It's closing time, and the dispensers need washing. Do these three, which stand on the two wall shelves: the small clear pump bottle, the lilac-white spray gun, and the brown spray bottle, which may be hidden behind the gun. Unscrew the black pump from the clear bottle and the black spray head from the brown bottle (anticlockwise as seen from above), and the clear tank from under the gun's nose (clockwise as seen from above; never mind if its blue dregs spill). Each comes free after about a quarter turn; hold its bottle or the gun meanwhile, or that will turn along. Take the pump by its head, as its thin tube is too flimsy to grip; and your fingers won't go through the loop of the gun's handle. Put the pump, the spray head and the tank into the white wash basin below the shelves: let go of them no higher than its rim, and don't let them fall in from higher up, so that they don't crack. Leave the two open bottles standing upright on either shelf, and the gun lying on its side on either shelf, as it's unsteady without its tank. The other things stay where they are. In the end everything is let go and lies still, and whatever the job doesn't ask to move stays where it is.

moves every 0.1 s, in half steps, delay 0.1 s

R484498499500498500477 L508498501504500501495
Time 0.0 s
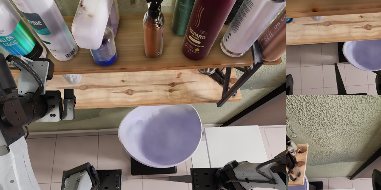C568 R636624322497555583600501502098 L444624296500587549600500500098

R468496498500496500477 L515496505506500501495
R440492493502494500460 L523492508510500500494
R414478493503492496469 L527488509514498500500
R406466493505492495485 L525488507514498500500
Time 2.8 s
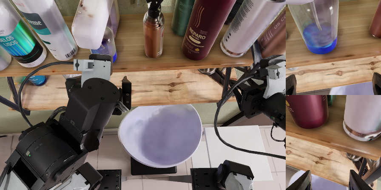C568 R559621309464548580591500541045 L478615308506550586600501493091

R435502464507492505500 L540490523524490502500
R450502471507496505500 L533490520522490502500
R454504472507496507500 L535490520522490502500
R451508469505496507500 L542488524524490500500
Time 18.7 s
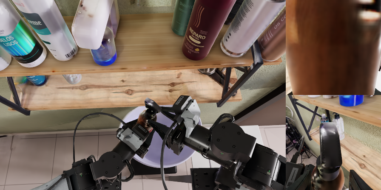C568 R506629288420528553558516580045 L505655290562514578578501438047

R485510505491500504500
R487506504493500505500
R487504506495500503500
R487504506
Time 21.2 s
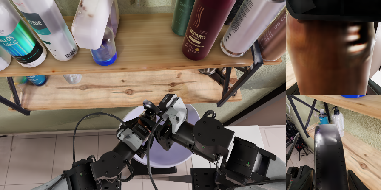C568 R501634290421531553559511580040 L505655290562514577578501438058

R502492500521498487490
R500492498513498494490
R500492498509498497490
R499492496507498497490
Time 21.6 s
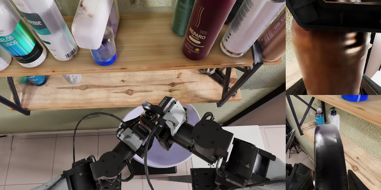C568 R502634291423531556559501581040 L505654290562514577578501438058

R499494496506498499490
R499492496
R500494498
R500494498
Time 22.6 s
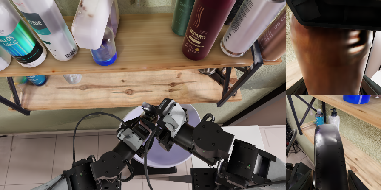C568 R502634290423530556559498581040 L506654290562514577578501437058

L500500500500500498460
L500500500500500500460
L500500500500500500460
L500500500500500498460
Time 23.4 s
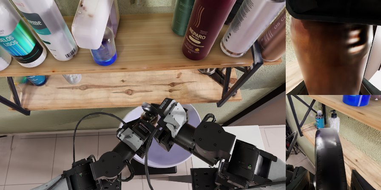C568 R502633290423529557559498581048 L506654290562514577578501437049

R498506502
R498506502
R498506502
R498500502
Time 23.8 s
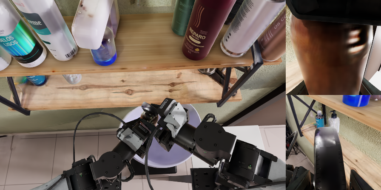C568 R502633290423528557559498581046 L506654290562514577578501437049

R498492502498500502500
R498488502
R498496502
R500502500
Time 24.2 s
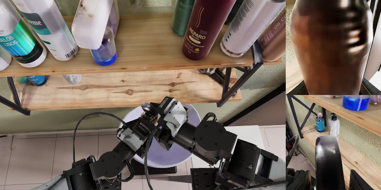C568 R501630290422527557559498581046 L506654290562514577578501437049

R500508500498500500460
R500508500498500500460
R500508500498500500473
R500508500498500500473
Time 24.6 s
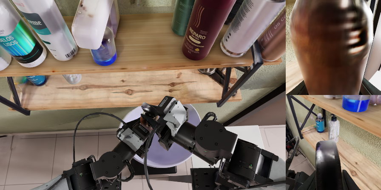C568 R501630291422527557559498581028 L506655290562514577578501437049

R500508500498500500473
R500508500
R500508500
R500508500
R500508500
R500508500
R500508500
R502508500
R502506500
R502506500
R502504500
R500504500
R500504500
R502504500
R502504500
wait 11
R498502500500494498490 L500496500500506500490
R498502500500488498490 L500496500500510500490
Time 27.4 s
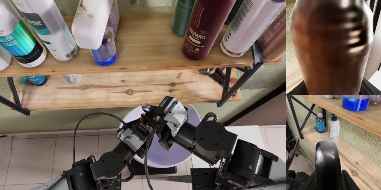C568 R501631291422527557559499581027 L506655290563514577577501437049

R497500495500474498490 L502494498500522500490
R495498493502464498490 L503492496502530498490
R494496489502454498490 L505490493502540498490
R493496484504448499490 L506490491502544498490
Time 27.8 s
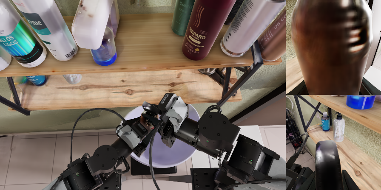C568 R501632291417528548551502586027 L506656291570516569570500429049

R491494482506444499490 L506490487503546496490
R492490478508442499490 L509486485505548495490
R494484479508440501490 L509482483505550495490
R494482477510440502490 L509482481505552495490
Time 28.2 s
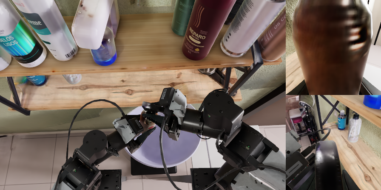C568 R501633292408529528530504595027 L505657291583518553553499415049

R496482477509440504490 L510480477505552495490
R498474477511440506490 L510472477507552493490
R498470477513440508490 L507468481509552494490
R498468479514440511490 L505466483511554494490
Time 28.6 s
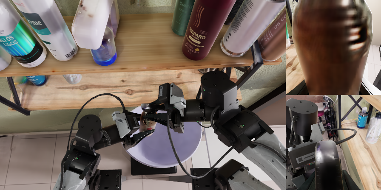C568 R501634291405531503505507600027 L506659290593518531533494406049

R497466481514448513490 L505470485515546495490
R497464483516454515490 L504474487518540493490
R497460485516466515490 L502484490515528495490
R496454491515476517490 L501490494515518495490
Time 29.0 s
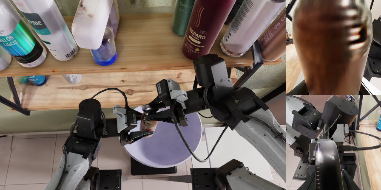C568 R501633289407532482483508598027 L506659288598516511512493401049

R495454495516484515490 L501494496513510496490
R494452497514490515490 L501498496507508497490
R496452499512492512490 L501502494503506496490
R496456501512492512490 L501502494501506496490
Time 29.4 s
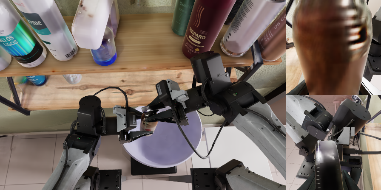C568 R501632288408531477478507597027 L506658289599515508509499400049

R496456501512492512490 L499504492496506497490
R496462501510494512490 L500508488494506499490
R496464501508494512490 L500506488494504499490
R496464501508494512490 L500506490494504499490
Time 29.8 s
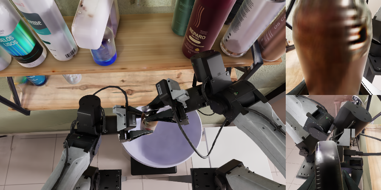C568 R501631288408531476477506597027 L506658289599514508508501400049

R496464501508494512490 L500506490494504499490
R496470501508496510490 L500506490494504499490
R498480502507496507490 L500506490
R500492502 L499504492
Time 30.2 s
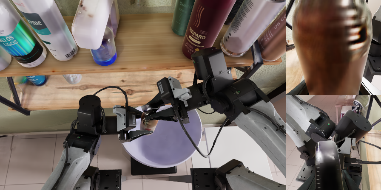C568 R501628288407527475475504597027 L506658289599514508508500400049

R499496504 L499504494
R501500504 L499504494
R501502504 L501504496
L500504498
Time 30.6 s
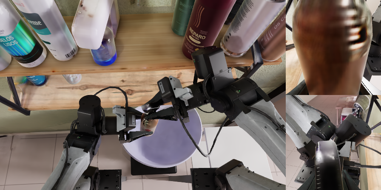C568 R501627288407526474474501596027 L506658288599514506507499400049

hold
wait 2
L500506512502498500490
L497512526502496500490
L495520552500490500490
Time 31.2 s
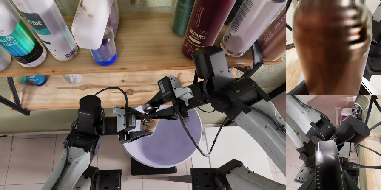C568 R501626288407526475474501597027 L506659289599514507507499400049

L492528570500486498490
L491528563498486500490
R498512498501502496490 L490532565492484501490
R498524498501500494490 L491530574496482499490
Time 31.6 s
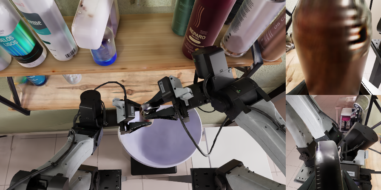C568 R501627288407526475474501597027 L505664298599512512512501401049

R499536496501500492490 L488534587496478499490
R498560489504498489490 L489532596494478501490
R497584485503498482490 L490528602494476501490
R497598483505498481490 L489522606500476500490
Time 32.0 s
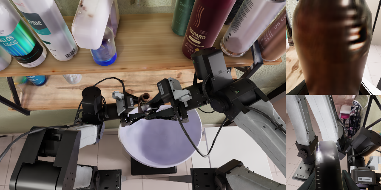C568 R501630288407529476475500597027 L504671309597512519519498402049

R495576485505496485490 L491514582500480500490
R497580483505496483490 L490514581498480500490
R497588483507494481490 L490514590502480498490
R498606479508494479490 L489520606502478498490
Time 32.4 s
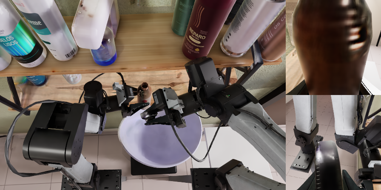C568 R501641287410537476474500597027 L503675320596512525526498403049

R499586484507494483490 L491516584500480500490
R501586482505494481490 L491514576500482500490
R501590484507494481490 L491512576504482499490
R502606480508494477490 L489520585504480499490
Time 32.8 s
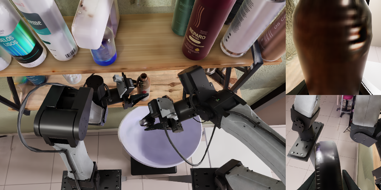C568 R501653286414545476472498596027 L502680330594512531532498405049

R503586482505494481490 L490514567500484500490
R505586485505494481490 L491510551500486500490
R504592487507494481490 L493508541504488499490
R507606483506492477490 L493516539502488498490
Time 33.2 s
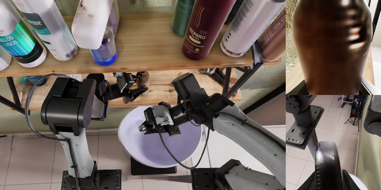C568 R501665286419553476470497595027 L502683336593511535536498407049

R507586481504494480490 L494512535502490500490
R509584485505492481490 L494504532502490500490
R508588487508492479490 L495504530504490503490
R511604486507492475490 L495508530504490503490
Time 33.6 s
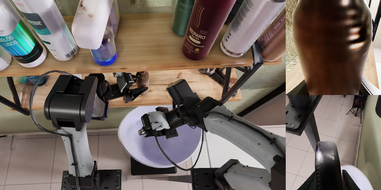C568 R501677286424561476468497595027 L502685337593511535536497407049

R511584484504492478490 L495506530504490503490
R513584484504492478490 L495508530504490503490
R510588488508492479490 L495506528504490503490
R513602486507492475490 L495506528504488503490
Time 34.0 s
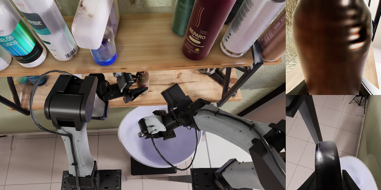C568 R502689287431568477465497594027 L502685337593510535535497406049

R516582480504492478490 L495508528504488503490
R517582483506492479490 L495506528504488503540
R515586486508492479490 L495508528502488502540
R519602483507492473490 L495506526502490502532
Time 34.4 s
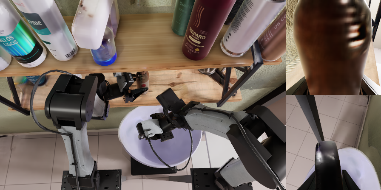C568 R502701288438575478463497593027 L502685339593510536537497407072

R520580479504494476490 L498500512
R522580482506494477490 L499498504
R519584487508494477490
R521600483507492473490
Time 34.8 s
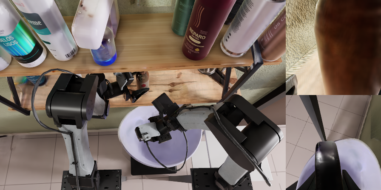C568 R503714288446581480461497592027 L501686342591511540541498409089

R521576483506494479490
R516572489508494479490 L493498493
R513576494510494479490 L484498489
R516592493510492475490 L476498486
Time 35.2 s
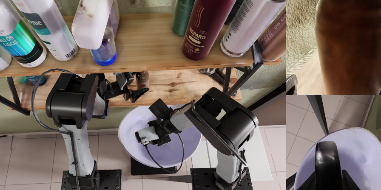C568 R505726288455587481459499591027 L500686342591511540541498409089

R513568494509494481490 L481498482
R510566500511494482490 L468496474498502502500
R508572503511494482490 L451496467
R512588502512494480490 L437486464502498500500
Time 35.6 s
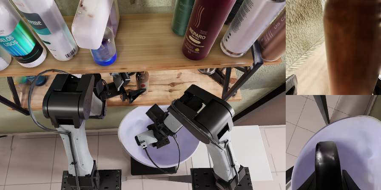C568 R507738288463592483457499590027 L496687341590512541541497409089

R515566497509494481490 L455478470506502499500
R514566499509494481490 L455482468504500499510
R511570506511494482490 L443484465502494500510
R513586506514494480490 L427484465502488500505
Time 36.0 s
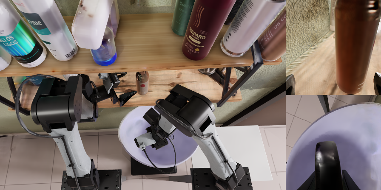C568 R508750290471595486455499590027 L486687338588512545546497411096

R516566499509494483490 L448482472504494501500
R518566501509494483490 L448484474504492499500
R515570507511494484490 L440486471502486498500
R517584509514494480490 L424486470502480498500
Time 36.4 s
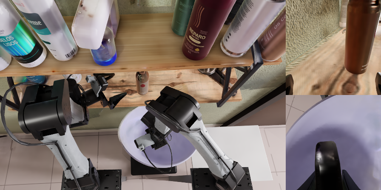C568 R510762292479597490454499589027 L475686337584513553554497416098

R520564500509494481490 L447482476504486501500
R520564502509494483490 L449484477504486501500
R517570507511494484490 L442486471502484498500
R521584508513494482490 L424488470500478498500
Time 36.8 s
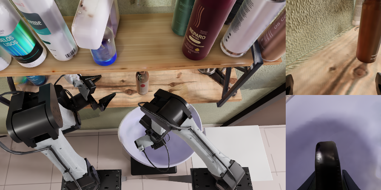C568 R511773294486599494453499588027 L463686335576513563564498423098

R522564500509494483490 L450488475500484498500
R522562500511494482490 L452486475502486500500
R519568507511494482490 L444488474502482498500
R525582507512494480490 L426486472504476501500
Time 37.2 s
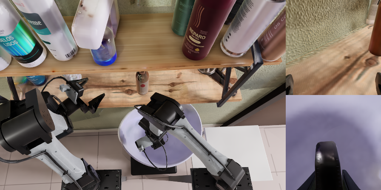C568 R513785297492600499453497588027 L451686333567513573574497433098

R529562497509494481490 L452488475502484498500
R533562496507494481490 L453486481502486498500
R532568502509494481490 L446486486500484498500
R531582508512494480490 L429484489500478500500
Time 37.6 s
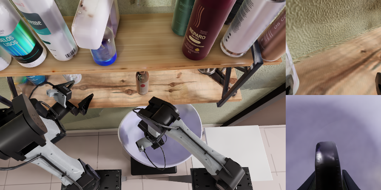C568 R515796300498600503452496587027 L440685332556513581582497443098

R535560496507496481490 L448482495504486503500
R539560499509496481490 L444478506505486505500
R535562506511496482490 L441480512503484505500
R537568511511496482490 L435482513502482502500
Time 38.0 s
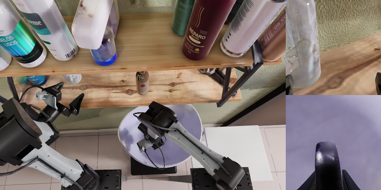C568 R517807302503600507451495587027 L430685331548514587588498452098

R542558503507496481490 L443488510500482500500
R538548503507496483490 L456492508498486498500
R533538506507498485490 L469498505497490495500
R531530508506498487490 L475500504497492495500
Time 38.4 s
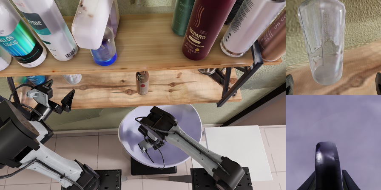C568 R519817303509599511449495586027 L421683333541513590591502459098

R532524504506498489490 L482502501495494493500
R531522499504498489490 L486502501495494493500
R531520495502498488490 L486502500497494493500
R529520495502500488490 L486502500497494493500
